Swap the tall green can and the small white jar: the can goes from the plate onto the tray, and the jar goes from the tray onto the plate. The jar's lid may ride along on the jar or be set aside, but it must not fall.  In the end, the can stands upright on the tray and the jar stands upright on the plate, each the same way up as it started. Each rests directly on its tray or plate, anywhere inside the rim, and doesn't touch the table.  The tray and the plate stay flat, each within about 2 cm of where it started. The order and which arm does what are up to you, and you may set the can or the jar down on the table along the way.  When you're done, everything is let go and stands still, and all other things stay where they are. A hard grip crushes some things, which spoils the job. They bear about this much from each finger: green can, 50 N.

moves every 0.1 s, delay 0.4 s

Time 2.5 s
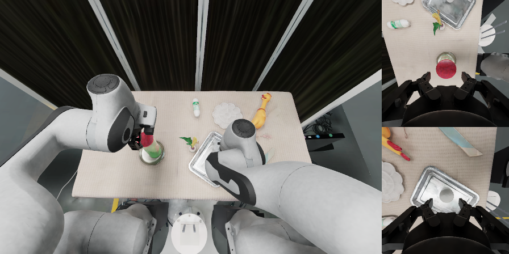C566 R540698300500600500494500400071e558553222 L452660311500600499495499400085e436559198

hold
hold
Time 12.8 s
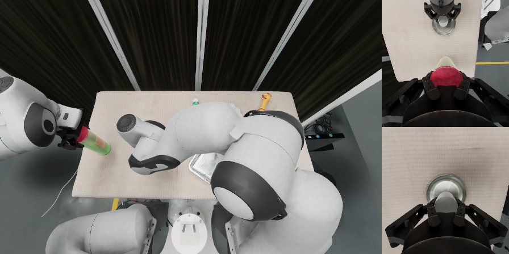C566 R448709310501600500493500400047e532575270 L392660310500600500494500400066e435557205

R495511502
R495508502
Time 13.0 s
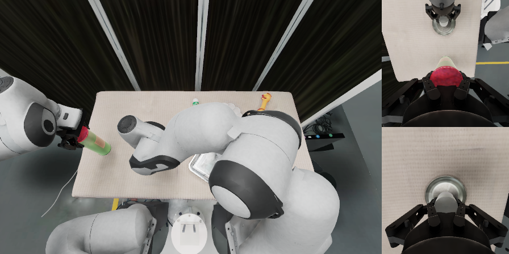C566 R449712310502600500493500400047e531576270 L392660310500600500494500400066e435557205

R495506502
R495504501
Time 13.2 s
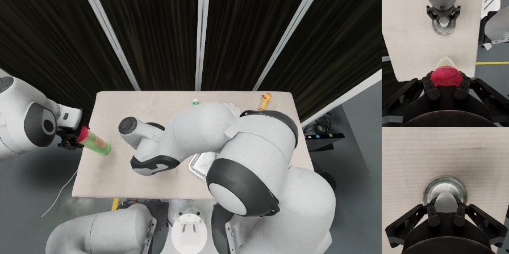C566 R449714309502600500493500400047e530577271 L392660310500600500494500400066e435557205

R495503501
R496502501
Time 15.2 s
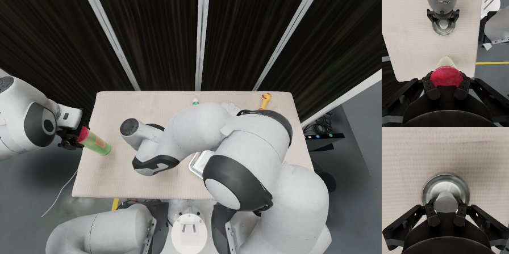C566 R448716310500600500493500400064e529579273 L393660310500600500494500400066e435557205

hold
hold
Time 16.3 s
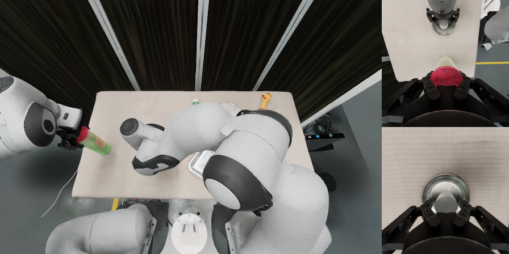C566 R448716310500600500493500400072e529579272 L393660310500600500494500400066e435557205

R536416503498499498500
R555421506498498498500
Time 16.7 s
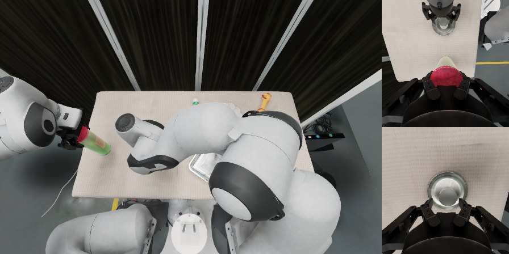C566 R446702312498600502492501400072e533572267 L393660310500600500494500400066e435557205

R595475511498498497500 L529500487
R596487510498498498500 L542500481
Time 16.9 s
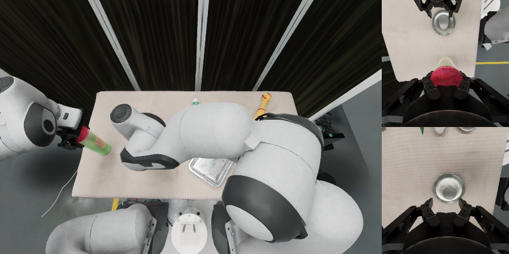C566 R449689315498600502491502400072e538567261 L393660310500600500494500400066e435557205

R595494510498498498500 L561501473
R594497511498498499500 L575501467502498499490
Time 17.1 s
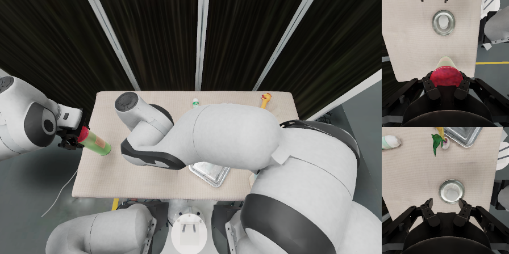C566 R460681319498600502491502400072e543562254 L393660310500600500494500400066e435557205

R591498512 L584501464503497499490
R589498513 L587501463503497499490
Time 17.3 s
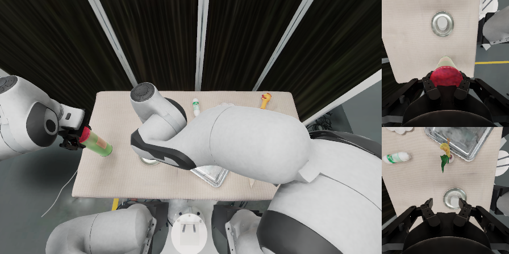C566 R473679323499600502491502400072e547559249 L397660308500600498493498400066e436558203

R587498514 L586502465504497500490
R585498515 L585503468504497500490
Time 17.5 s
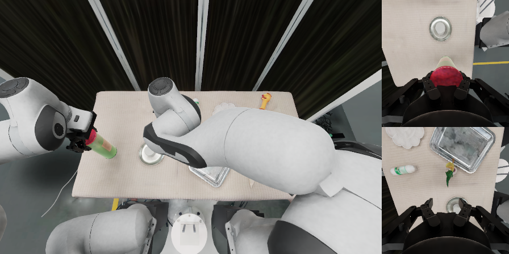C566 R487678327500600501491501400072e550557245 L406660305499600497492497400066e438560197

R584498515 L584503472504497500490
R583499515 L584504476503497500490
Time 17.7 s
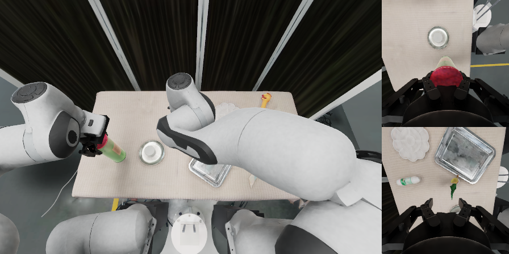C566 R500678330501600500491500400072e552556242 L419659301500600496492496400066e439564189

R581499516499498502500 L584504481503497499490
R580499516499498502500 L583505486502497499490
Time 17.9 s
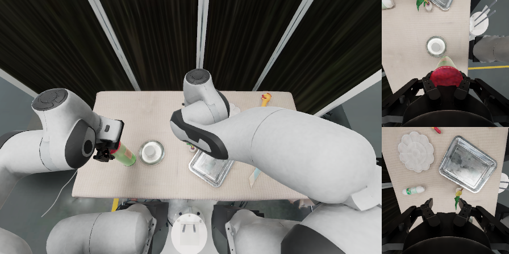C566 R516678335502600500491501400072e555555241 L435659295500600497492497400066e437571180

R579499517499497502500 L583505491501497499490
R579500520499497502500 L584504498501497500490
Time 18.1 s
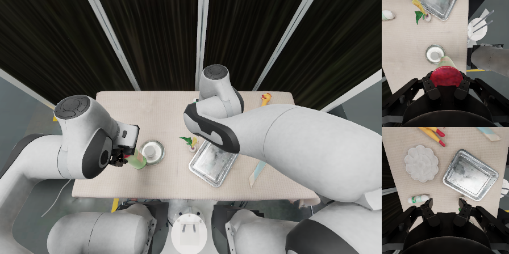C566 R526678338502600500491501400072e556555241 L445659293499600498492498400066e435573177

R578500523499497502500 L586504508501497499490
R578501526499497501500 L589504514500497499490
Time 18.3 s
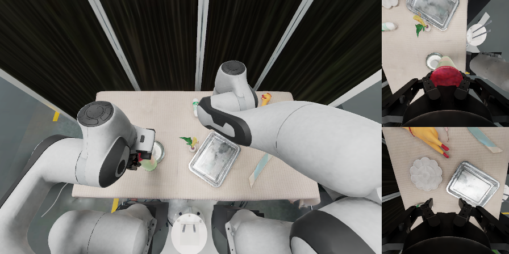C566 R539678341502600500491500400072e558555241 L458659290500600499492499400066e432575175

R571503525499497501500 L591506519499497499490
R563504523498497501500 L592508522498497499490
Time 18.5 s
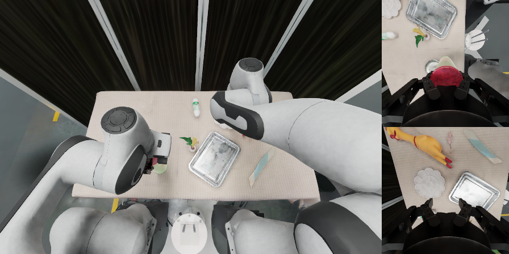C566 R552677344501600501491501400072e560555242 L469659287499600500492500400066e430573177

R548504518498497501500 L593511524497497498490
R536504514497497501500 L594514526497496498490
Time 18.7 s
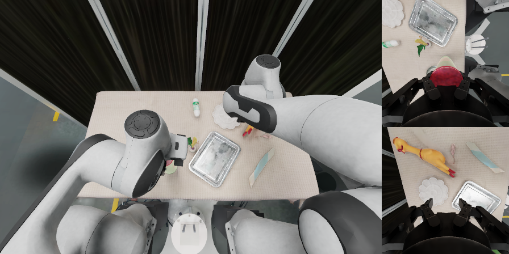C566 R564677348501600501490502400072e563556244 L481658288499600502492502400066e430570182

R523503509497496501500 L587519527497496497490
R514502505497496501500 L579522528497496498490
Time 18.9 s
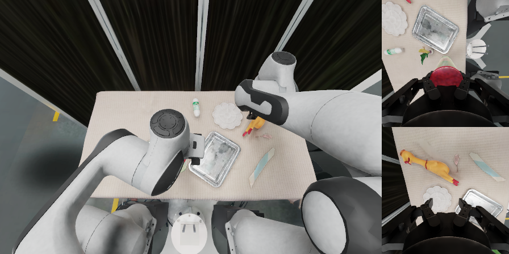C566 R575677351501600502490502401072e565557247 L494658289498600503492503400066e434564189

R507501501497497501500 L558531526497497498490
R504500498497497501500 L541538522498497498490
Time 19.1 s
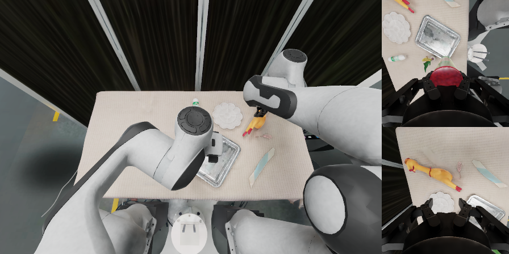C566 R583677354501600503490503401072e567558250 L510659292498600502492502400066e440559201

R502500497497497501500 L524540517499497498490
R502500496497497502500 L513539512499497499490
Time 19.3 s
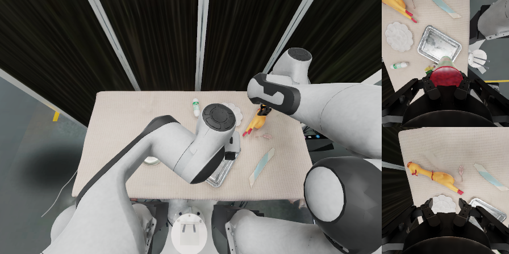C566 R585678355501600503491503400072e568558251 L518661293499600502492502400066e444556209

R502500496497497502500 L507531509500497499490
R502500496497497502500 L505524508501497498490
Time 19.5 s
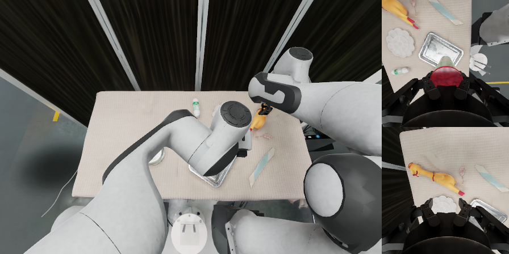C566 R585678356501600503491503400072e568558251 L525664296499600500492500400066e448555218

R501500496497497502500 L504517508502497498490
R501500496497498502500 L502514508502497498490
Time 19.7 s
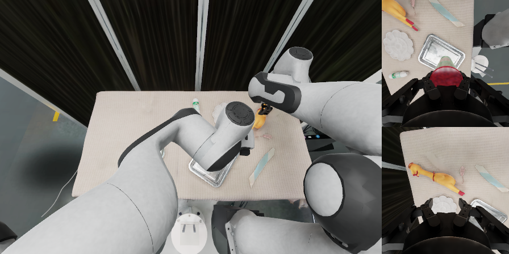C566 R585678356502600503491503400072e568558251 L527670297499600499492499400066e450554224

R501500496497498502500 L501512507502498499490
R501500496497498502500 L500511507502498499490
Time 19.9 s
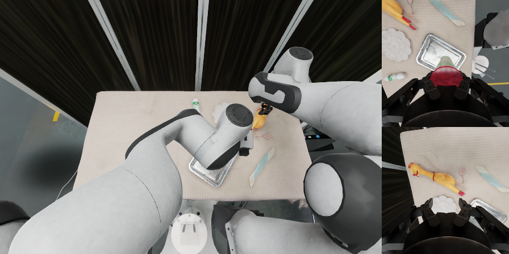C566 R585678356502600503491503400072e568558251 L528674297499600498493498400066e451554228

R501500496497498502500 L500509507503498499490
R501500496497498502500 L500508507503497498490
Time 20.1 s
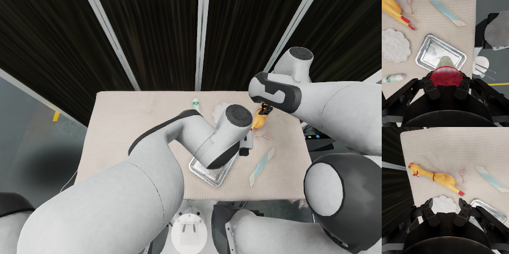C566 R585678356502600503491503400072e568558251 L529675297499600498493498400066e451554229

R501500496497498502500 L500507507503497498490
R500500497497498501500 L500507506502497498490
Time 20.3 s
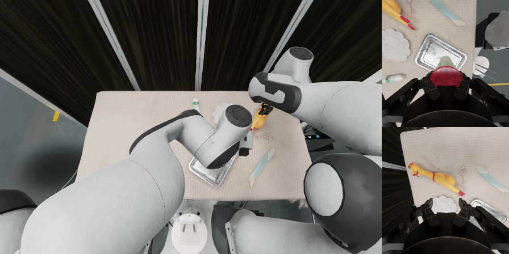C566 R585678356502600503491503400072e568558251 L529675297499600498492497400066e452554230

L499507506502497499490
R497500500 L499507506502497499490
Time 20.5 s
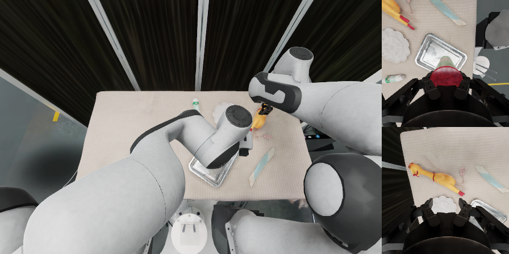C566 R586678356501600502491502400072e568558251 L529676297499600498492498400066e452554230

R497500501 L499507506502497499490
R497500501 L499507505502498499490
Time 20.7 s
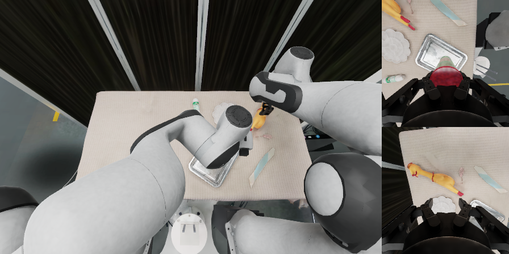C566 R586678355501600501492501400072e568558252 L529676297499600498492498400066e452554230

R497500500 L499507505502498499490
R497501500 L499507505
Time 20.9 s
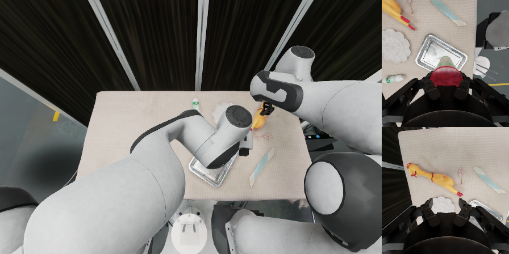C566 R586678355501600500493500400072e569558252 L529676297499600498493498400066e452554230

R497501500 L499506504
R497501500 L499505504
